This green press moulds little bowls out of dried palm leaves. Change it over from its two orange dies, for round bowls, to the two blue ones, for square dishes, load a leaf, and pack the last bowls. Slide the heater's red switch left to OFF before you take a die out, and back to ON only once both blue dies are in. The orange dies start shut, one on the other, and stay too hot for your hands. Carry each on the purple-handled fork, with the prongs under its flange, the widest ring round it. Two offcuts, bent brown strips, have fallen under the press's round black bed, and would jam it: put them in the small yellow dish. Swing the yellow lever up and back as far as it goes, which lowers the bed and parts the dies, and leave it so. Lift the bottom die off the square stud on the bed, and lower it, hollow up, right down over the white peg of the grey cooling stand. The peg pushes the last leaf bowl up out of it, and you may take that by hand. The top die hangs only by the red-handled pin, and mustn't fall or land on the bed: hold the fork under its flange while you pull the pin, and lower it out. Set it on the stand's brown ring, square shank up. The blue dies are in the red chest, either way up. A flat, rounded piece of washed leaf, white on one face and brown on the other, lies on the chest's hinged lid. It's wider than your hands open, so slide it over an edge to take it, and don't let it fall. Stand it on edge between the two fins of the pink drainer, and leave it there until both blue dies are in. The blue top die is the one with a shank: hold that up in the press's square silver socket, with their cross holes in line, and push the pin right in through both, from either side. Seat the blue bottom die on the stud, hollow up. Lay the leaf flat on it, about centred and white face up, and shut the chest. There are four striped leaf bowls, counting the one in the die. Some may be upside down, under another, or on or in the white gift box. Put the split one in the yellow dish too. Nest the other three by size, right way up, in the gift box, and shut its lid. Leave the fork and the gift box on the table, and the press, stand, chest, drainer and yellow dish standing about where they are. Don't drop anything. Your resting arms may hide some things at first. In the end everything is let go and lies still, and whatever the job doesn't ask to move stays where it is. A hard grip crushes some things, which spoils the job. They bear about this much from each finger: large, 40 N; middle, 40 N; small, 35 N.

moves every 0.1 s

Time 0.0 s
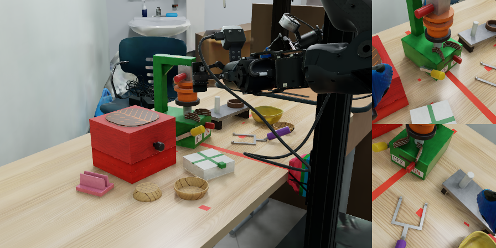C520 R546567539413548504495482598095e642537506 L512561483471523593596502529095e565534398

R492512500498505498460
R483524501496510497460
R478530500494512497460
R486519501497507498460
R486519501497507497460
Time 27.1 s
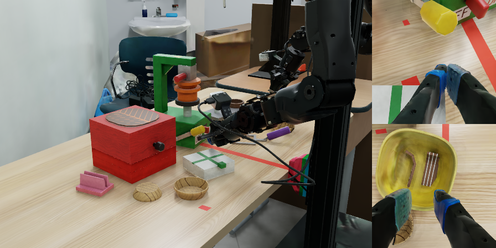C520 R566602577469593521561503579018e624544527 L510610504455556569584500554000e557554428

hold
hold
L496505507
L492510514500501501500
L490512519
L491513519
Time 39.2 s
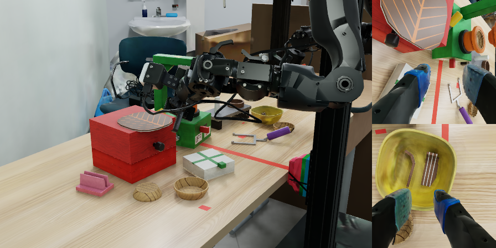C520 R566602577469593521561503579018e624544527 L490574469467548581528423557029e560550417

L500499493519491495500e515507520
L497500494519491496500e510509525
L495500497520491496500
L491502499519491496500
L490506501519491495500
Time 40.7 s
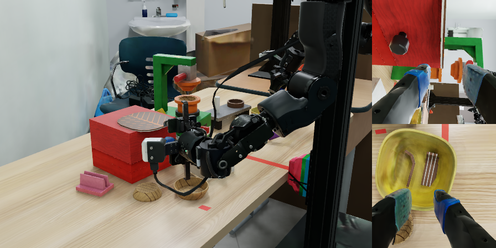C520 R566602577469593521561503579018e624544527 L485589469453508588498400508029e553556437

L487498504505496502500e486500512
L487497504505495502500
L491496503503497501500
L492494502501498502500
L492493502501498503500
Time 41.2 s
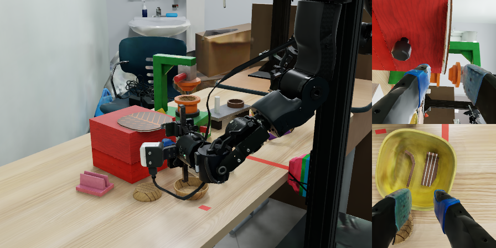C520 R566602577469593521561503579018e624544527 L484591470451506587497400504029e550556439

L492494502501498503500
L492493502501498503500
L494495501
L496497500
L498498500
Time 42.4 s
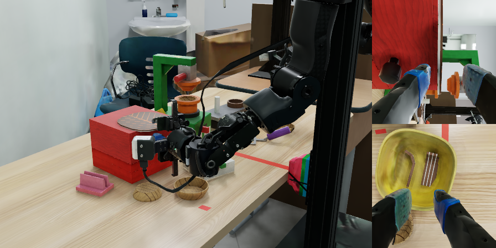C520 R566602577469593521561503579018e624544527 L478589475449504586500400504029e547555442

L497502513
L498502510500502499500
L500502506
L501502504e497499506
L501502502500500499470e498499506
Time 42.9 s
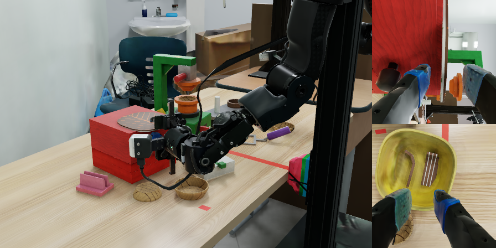C520 R566602577469593521561503579018e624544527 L477590477450504586500400505023e545555444

L500499501501500499470
L502501502500501499484
L502501502
L502501501
L502501501
L502496501
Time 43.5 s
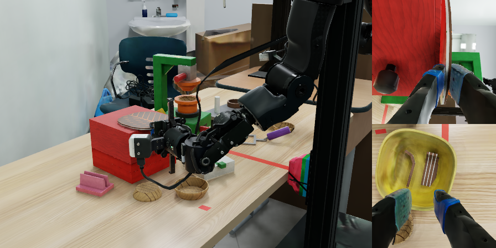C520 R566602577469593521561503579018e624544527 L477589478449504586499400504004e545555444

L503491501501501498497
L493480491494499504497
L484472482486497510497
L478465478483496514497
L477464477483496514497
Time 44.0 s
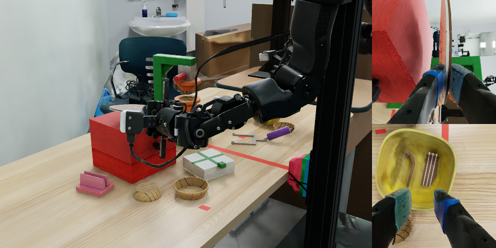C520 R566602577469593521561503579018e624544527 L472579473448514584508403521004e548555445

L478464479484497513497e499500483
L478463478484496513497e496500479
L481466480483497513497
L481468482483498513497
L482473484484498514497
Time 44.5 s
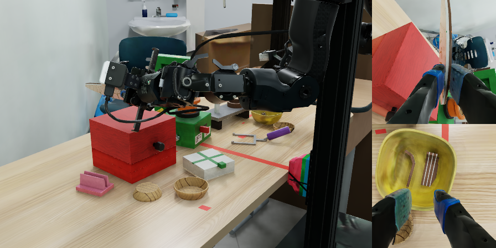C520 R566602577469593521561503579018e624544527 L462564462440527575525417550004e546555437

L483478486484498515497
L487490489484498514497
L488497491484497513497
L492507495485498511497
L494512497485498512497e507500491
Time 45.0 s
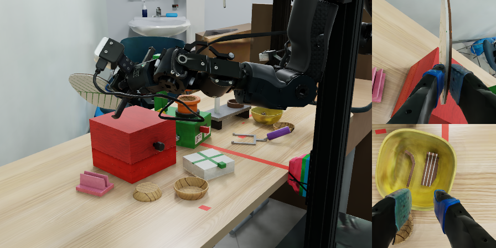C520 R566602577469593521561503579018e624544527 L455562457429532563538442572004e544554435

L496521499485498512497e511501491
L498528500484499511497
L499533502485499510497
L500535504486498510497
L501523504493499505497e506499490
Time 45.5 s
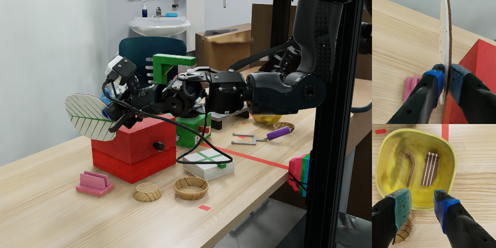C520 R566602577469593521561503579018e624544527 L453576456421534551543472586004e549555433

L501519503494499504497e503498487
L498519498490498507497
L499522500491499505497
L500516500495499503497
L499511500495499503497
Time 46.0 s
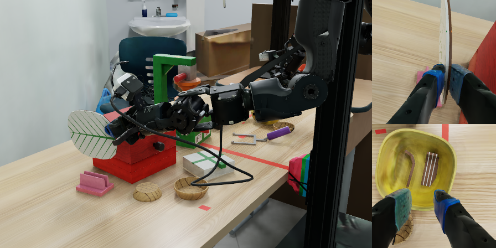C520 R566602577469593521561503579018e624544527 L453584456417533544543487590004e549555431

L498509500495499504497
L499509501496499504497
L498507501497499504497
L498506501497500503497
L498506501497500503497
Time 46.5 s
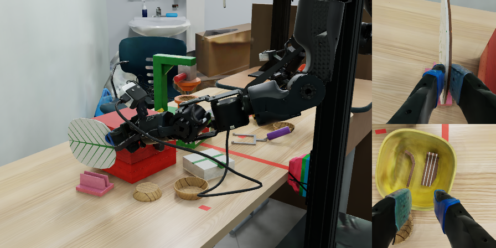C520 R566602577469593521561503579018e624544527 L453589456415532541542496591004e549555431

L497505501496499504497
L497503500497499503497
L498500501
L498498500
L498498500
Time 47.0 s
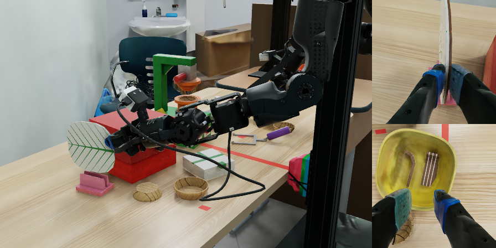C520 R566602577469593521561503579018e624544527 L452591456413532539541501591004e548555431

L498498500
L499497500
L499497500
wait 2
L500500502
L501501505501500501497
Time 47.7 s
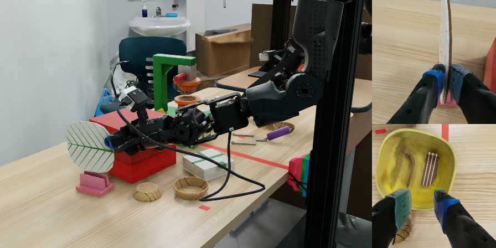C520 R566602577469593521561503579018e624544527 L452590456413531539541501591004e548554432

L501506504
L500513501
L501518500
L500517500
L500515500
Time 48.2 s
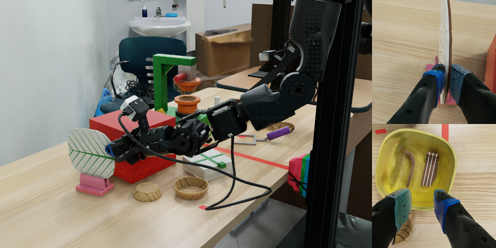C520 R566602577469593521561503579018e624544527 L452595457413529539541501591004e546554433

L500515500
L500510500
L500506500
L500501500500500500540
L500501501500501500540
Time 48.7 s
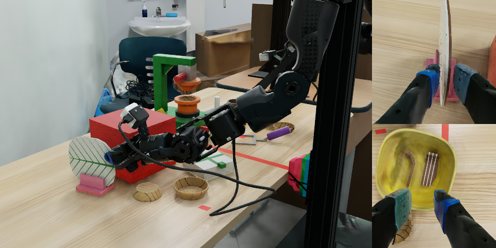C520 R566602577469593521561503579018e624544527 L452599457413530539541501591022e543554433

L500501500500500500537
L500501500500500500518
L501501501500500499506
hold
hold
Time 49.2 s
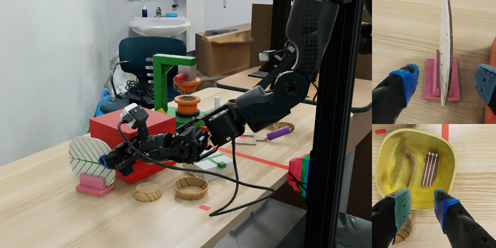C520 R566602577469593521561503579018e624544527 L452599457413530539541501591050e544554433

hold
L514497494
L527493488501500499500
L529496487
L528492498500503498495
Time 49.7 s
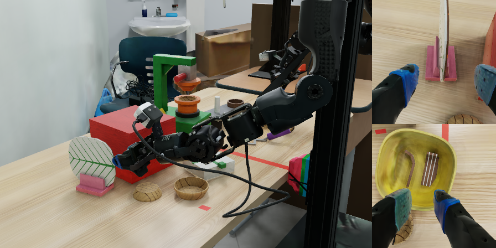C520 R566602577469593521561503579018e624544527 L461598454414531540542501591049e553554429

L529486509500507499495
L531483513500508499500
L531492517498508498500
L530497523498510498500e516494487
L529501524499511498500e511494486
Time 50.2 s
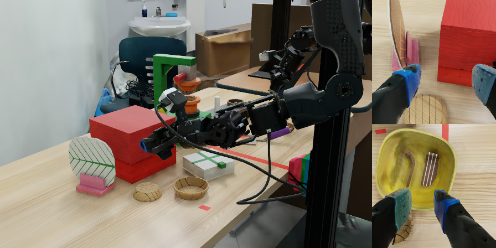C520 R566602577469593521561503579018e624544527 L474593461420534550554500584046e564553426

L521502515499508498500
L515505511499505499500
L513507511499505499500
L514509510499505499500
L512509508499504499500
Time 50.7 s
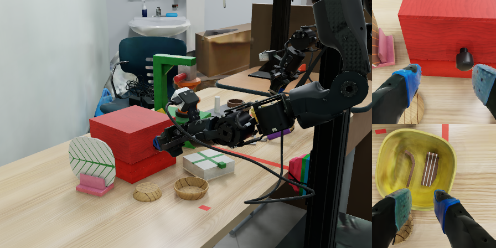C520 R566602577469593521561503579018e624544527 L481595468427536558563502578046e566552423

L510509506500503498500e498498493
L509507505e497498492
L507506503499502499500
L507506504
L506505504499502499500
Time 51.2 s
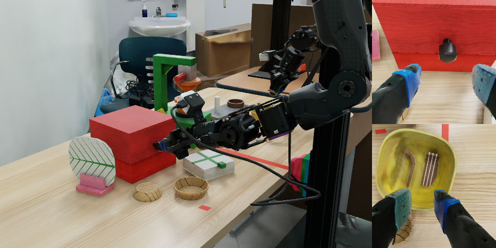C520 R566602577469593521561503579018e624544527 L485597471430537561566500575046e566551422

L506505504
L505504502
L503503500
L502502499e498499496
L502502499e497499496
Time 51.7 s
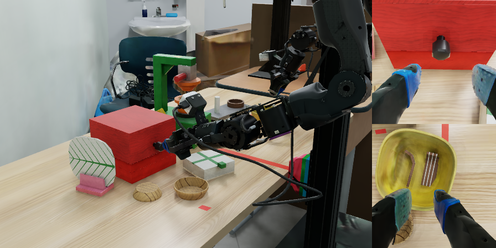C520 R566602577469593521561503579018e624544527 L486598472431537562567501574046e565551422

L502502499
hold
hold
L491504506
L482508512500500501500
L479506515
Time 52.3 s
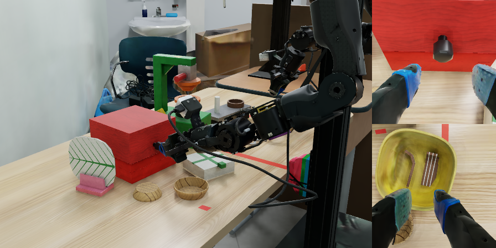C520 R566602577469593521561503579018e624544527 L483601475431538562566500575046e562552423

L483505512
L489505508
L492503506
L495501504
L496500503
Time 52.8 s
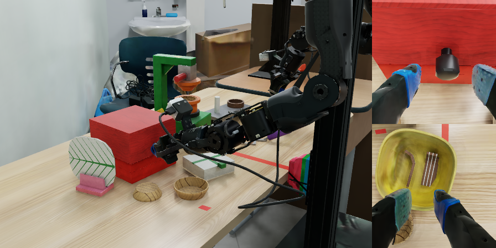C520 R566602577469593521561503579018e624544527 L479603478431538561566500575046e557554427

L497499502499500501495
L498499501499500501495
L499499501500500501494
L499498502500500500494
L499499502500500500494
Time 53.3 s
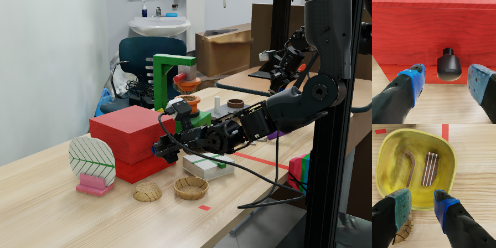C520 R566602577469593521561503579018e624544527 L478603478430538561566501575037e557554427

L499499501500500500494
L499499501500500500494
L500499501500500500494
L500499500500500500494
L500500500500500500494
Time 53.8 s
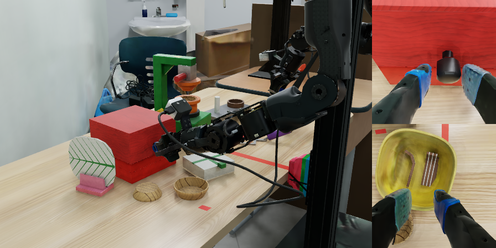C520 R566602577469593521561503579018e624544527 L478603478430538561566501575027e557554427

L501500500500500500494
L500500500500500500494
L500500499500500500494
L500500499500500500494
L500500499500500500494
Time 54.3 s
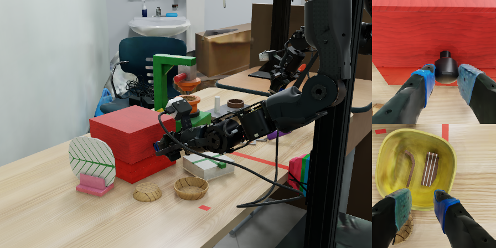C520 R566602577469593521561503579018e624544527 L479603478431538561567501575020e557554427

L499500500500500500495
L499500500500500500495
L497487501500500499507
L495473504
L487457510
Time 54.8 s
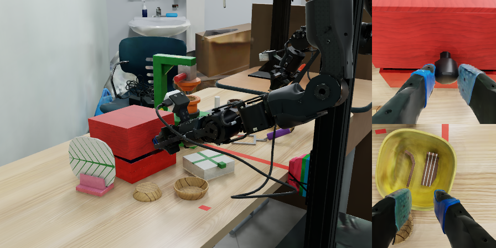C520 R566602577469593521561503579018e624544527 L478598479432542560567500574020e557554427

L482449515
L475446520502499503500e484501503
L470445524503499503500e476502509
L467451527502500503500
L468459528
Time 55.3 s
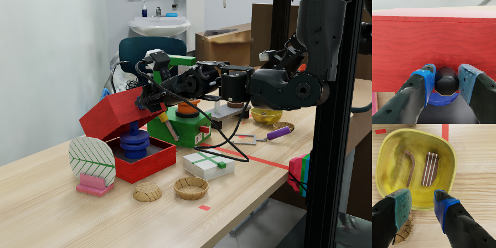C520 R566602577469593521561503579018e624544527 L467577489432542561567500574020e549554430

L469470527
L471478525500500501500
L476485521
L476489521
L474492523
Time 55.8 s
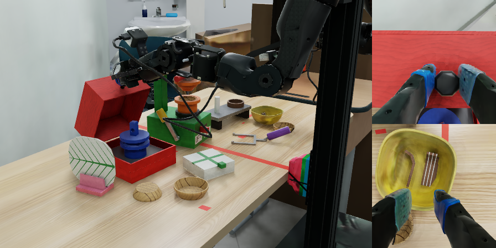C520 R566602577469593521561503579018e624544527 L454568501432541561567500574020e535552441

L474494522
L476498520
L478501518
L481502515499499499500
L487503511
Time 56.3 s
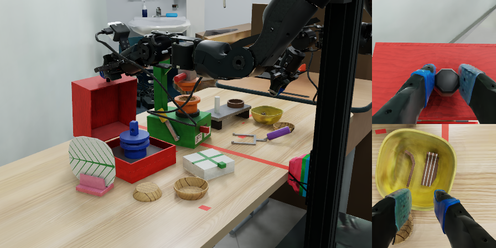C520 R566602577469593521561503579018e624544527 L443566510432541561567500574020e525546451

L490504509
L491504508
L492504506
L494504505
L495504505
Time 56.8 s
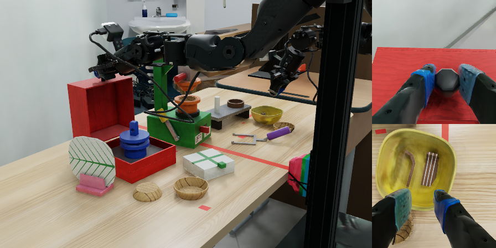C520 R566602577469593521561503579018e624544527 L439567514432541561566500575020e522542455

L495504505
L495504505499501499500
L496503504
L499503502
L500502500
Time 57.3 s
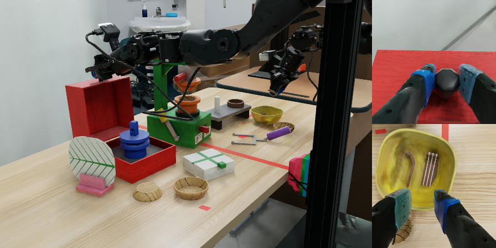C520 R566602577469593521561503579018e624544527 L437568516433542561567500574020e519539457

hold
hold
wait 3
L500501500499500500525
L500501500499500500525
L500500501500500500516
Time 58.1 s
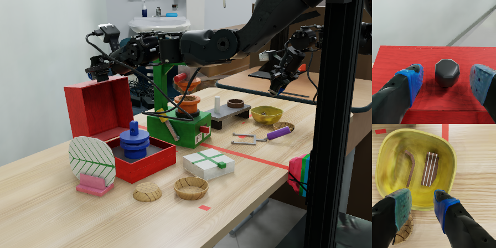C520 R566602577469593521561503579018e624544527 L437569515433542560567500574043e519539457

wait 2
L500498501
hold
L510494490
L520490480499499499500
L517492480
